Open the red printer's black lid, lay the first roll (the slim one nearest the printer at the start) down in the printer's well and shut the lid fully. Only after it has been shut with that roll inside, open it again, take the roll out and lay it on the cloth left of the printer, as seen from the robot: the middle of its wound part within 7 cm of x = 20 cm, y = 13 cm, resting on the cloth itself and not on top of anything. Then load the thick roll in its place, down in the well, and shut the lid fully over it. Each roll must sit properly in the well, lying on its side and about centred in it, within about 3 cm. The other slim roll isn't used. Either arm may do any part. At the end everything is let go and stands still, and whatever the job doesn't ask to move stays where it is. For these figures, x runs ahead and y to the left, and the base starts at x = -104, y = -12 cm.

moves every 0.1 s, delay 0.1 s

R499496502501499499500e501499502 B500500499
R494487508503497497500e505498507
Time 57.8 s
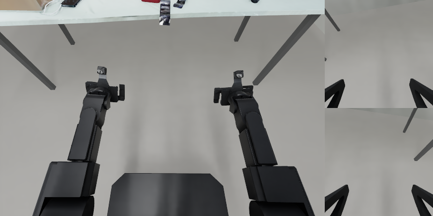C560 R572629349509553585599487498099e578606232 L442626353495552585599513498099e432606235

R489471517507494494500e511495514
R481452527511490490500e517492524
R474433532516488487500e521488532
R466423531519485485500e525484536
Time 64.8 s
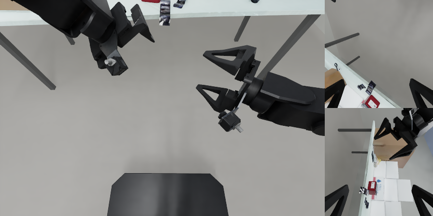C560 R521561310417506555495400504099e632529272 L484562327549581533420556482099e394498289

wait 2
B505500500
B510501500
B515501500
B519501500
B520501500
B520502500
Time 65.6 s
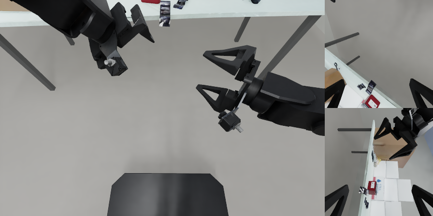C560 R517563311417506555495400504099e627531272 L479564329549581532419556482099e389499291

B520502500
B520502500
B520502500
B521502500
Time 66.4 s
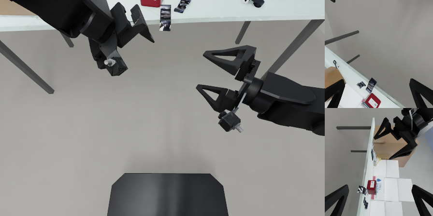C560 R521563306417506555495400504099e631531268 L484564323549581533419556482099e393499285

B520502500
B520502500
B520502500
B520502500
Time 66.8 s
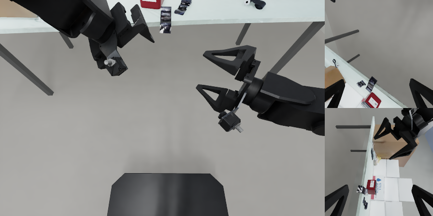C560 R523565311417506555495400504099e633533273 L486566329549581532419556482099e395501290

B520502500
B520502500
B520502500
B521502500
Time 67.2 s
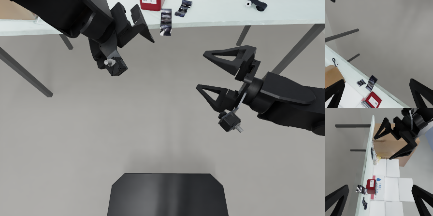C560 R521562311416506554495400504099e631530274 L483563328549581533420556481099e393498288

B521502500
B521502500
B520502500
B520502500
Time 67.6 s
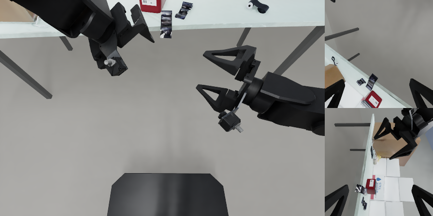C560 R519564311416506554495400504099e629532274 L481565328549581533420556481099e391500289

B520502500
B520502500
B520503500
B520503500
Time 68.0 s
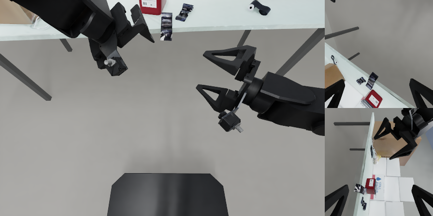C561 R523558307416506554495400504099e634526269 L485559324549581533420556481099e396494284

B520502500
B520502500
B520502500
B521502500
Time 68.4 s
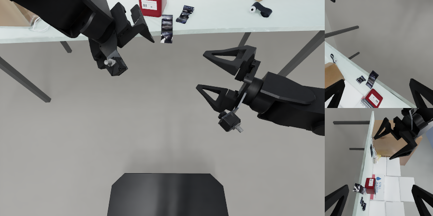C560 R520562312416506554495400504099e631530274 L482563329549581533420556481099e392498289

B521502500
B521502500
B520502500
B520502500
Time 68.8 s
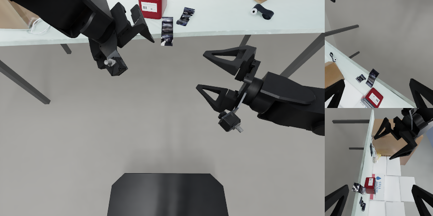C560 R523561306417506555495400504099e633529267 L486562323549581533419556482099e395497284

B520502500
B520502500
B520502500
B520502500
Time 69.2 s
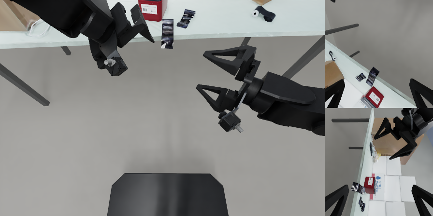C560 R525565309417506555495400504099e635533271 L488566327549581533419556482099e397501288

B520502500
B520502500
B520502500
B521502500
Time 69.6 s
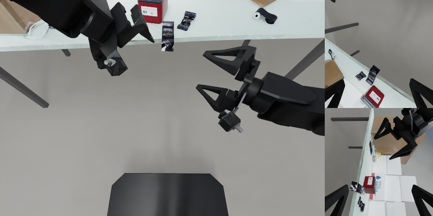C561 R525567308416506554495400504099e635534270 L487567325549581533420556481099e397503285

B521502500
B521502500
B520502500
B520502500
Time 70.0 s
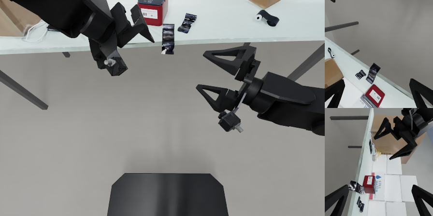C560 R519563313416506554495400504099e630530275 L481563329549581533420556481099e392499289

B520502500
B520502500
B520502500
B520502500
